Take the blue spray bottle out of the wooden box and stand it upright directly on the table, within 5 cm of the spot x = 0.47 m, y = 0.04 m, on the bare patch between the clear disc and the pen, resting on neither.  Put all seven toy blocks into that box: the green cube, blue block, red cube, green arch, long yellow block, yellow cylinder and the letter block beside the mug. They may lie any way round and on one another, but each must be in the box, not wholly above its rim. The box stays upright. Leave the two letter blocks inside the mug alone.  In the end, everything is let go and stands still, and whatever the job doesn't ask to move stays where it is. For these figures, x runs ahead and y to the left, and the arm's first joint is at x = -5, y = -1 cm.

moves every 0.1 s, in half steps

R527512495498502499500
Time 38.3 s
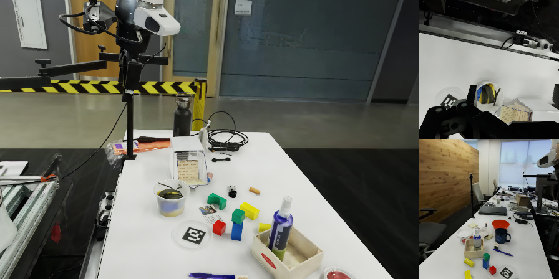C523 R453549419477596516466477591089e367453353

R553524489497502497500
R559526487
R576532482495502496500
R589534479495502496500
R600536478494500495500
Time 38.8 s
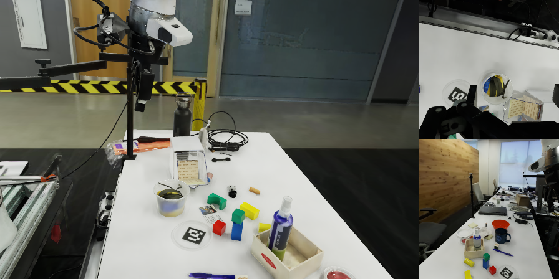C523 R462554417480597515469479593089e373451356

R605538478494500495500
R607540477494500495500
R607540478494500495500
R607540477494500495500
R607540478494500495500
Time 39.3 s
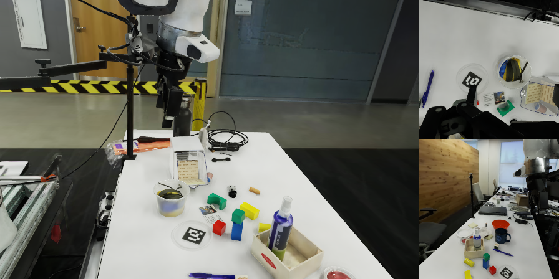C523 R478562414483598512471483594089e388448363

R608540479494500495500
R608540479494500493500
R609542478494500493500
R607542477494498493500
R607542477494498495500
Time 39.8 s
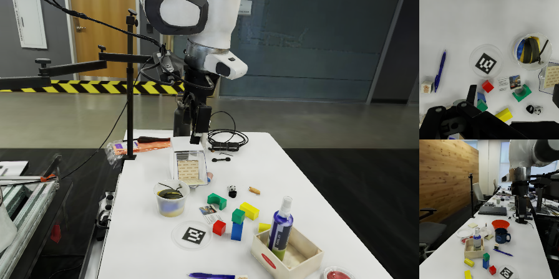C523 R495570410487599509472487595089e403449367

R607542477494500495500
R609542478494500493500
R609542478494500493500
R609542478494500493500
R609542478494500493500
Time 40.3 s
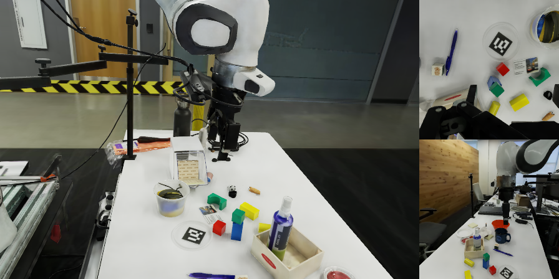C523 R512577407491599507474491596089e418453371

R609542478494500493500
R610544476494500493500
R610544476493500492500
R610544476493500492500
R609544478493502492500
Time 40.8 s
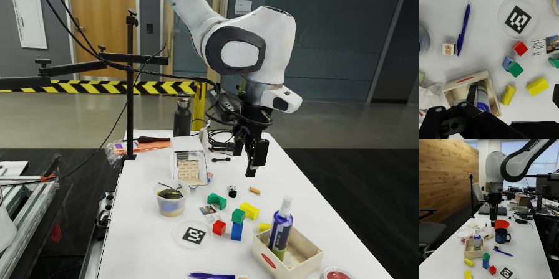C523 R527584403495600504475494597089e430458373

R604540479494502495500
R583530483495502496500
R575526486495502496500
R566522486495500496500
R559518485495500496500
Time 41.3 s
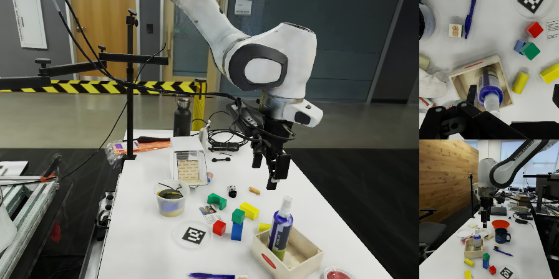C523 R540590401497600503477497597089e441465375

R555516486495500496500
R548514487495500496500
R541512488495500496500
R536510488
R535508490
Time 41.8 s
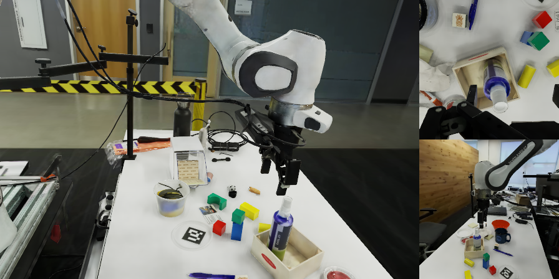C523 R546593400498600501477498597089e445469376

R534506487
R534506487495502496500
R527506488
R522504490
R517502492
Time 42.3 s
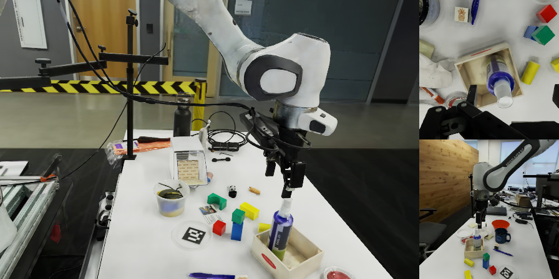C523 R549594399499600501477499597089e447470376

R514500493
R514498493
R514498493
R511500494
R509500495
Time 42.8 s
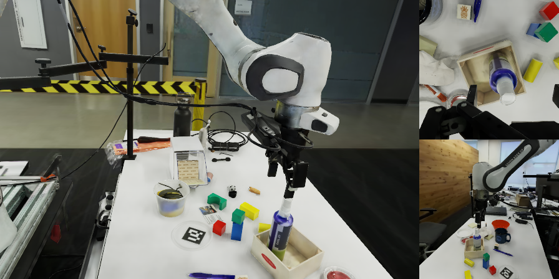C523 R550594399500600500477500597089e448471376

R503502497
hold
hold
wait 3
R515522505502500501494
R531548510502500501494
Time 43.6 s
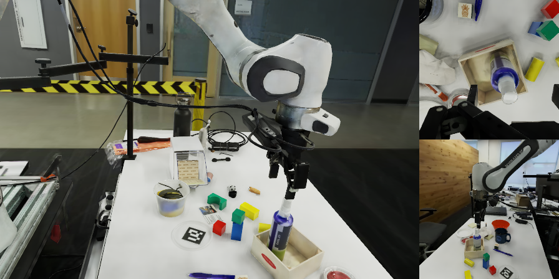C523 R551595398500600499478501598085e449472377

R539574511502500501469
R542594515502500501474
R538598513502500501477
R530576512502500501487
R524550511
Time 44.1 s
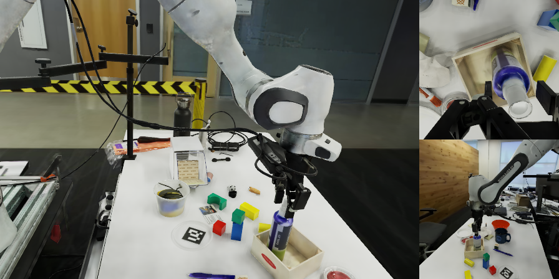C523 R556610399500600499478501597057e457482379

R516522509
R512504508
R506496507
R502496505
R499500506502500501460
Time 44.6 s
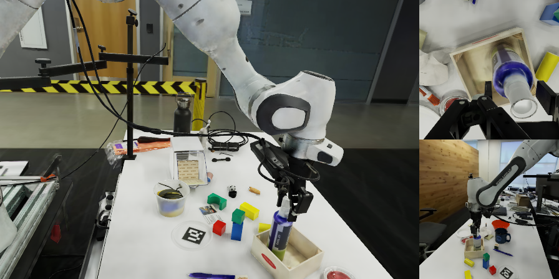C523 R558612400500600499477501597055e459484379

R497502505502500501460
R497502505502500501460
R497502505502500501460
R497502505502500501467
R497502503502500501475
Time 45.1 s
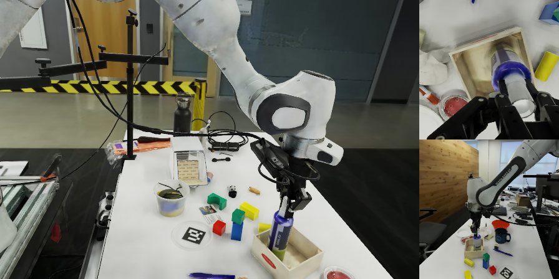C523 R559612400500600499477501597025e459484379

R490488498502500501475
R481472493502500501475
R488438492
R493404492
R496374494
R499356497
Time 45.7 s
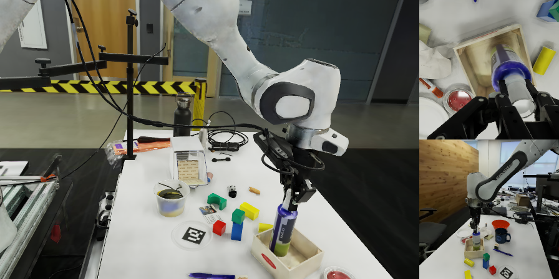C523 R560603400501600499478501598025e457481378

R495386497
R490424498
R486460498
R485482495
R485486495
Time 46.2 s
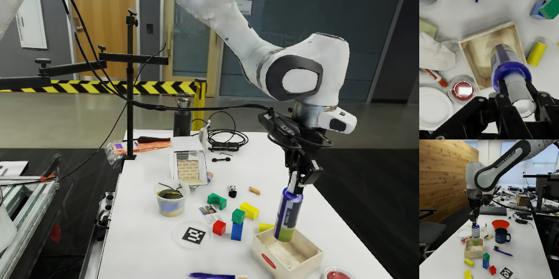C523 R560593400501600499478501598025e453477377

R488486497
R490484498
R492486498
R494490499
R494496499
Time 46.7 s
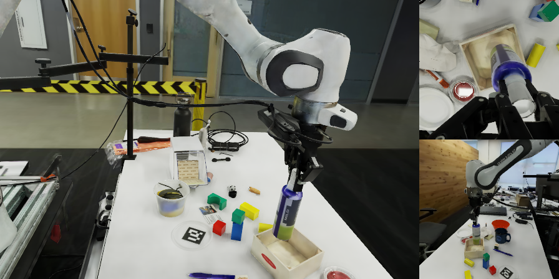C523 R560591400500600499478501598025e452476377

R496500500
R496504500
R500504500
hold
R504500502
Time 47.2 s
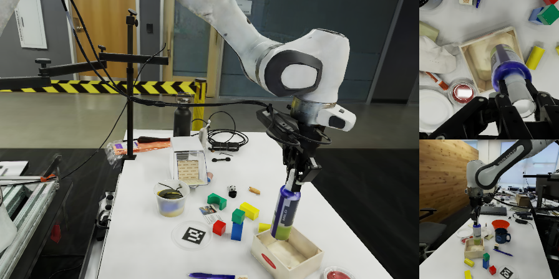C523 R559591399499600500477500597025e452475377

R504500502
R504500502
R504500502
R504500502
R504500502
R475500497
R446500493
R443500494
R425498490
R413496489
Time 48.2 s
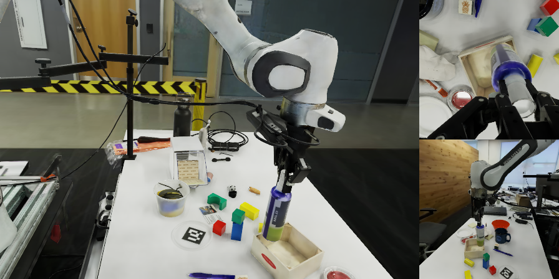C523 R552592398500600500477500597025e448471376

R403496486
R393496484
R388494484
R390492485
R390492485
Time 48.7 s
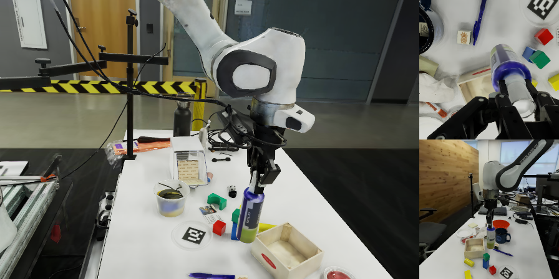C523 R536593396499600500476500597025e438463374

R392494486
R401494485
R413516489
R424536489
R438548491
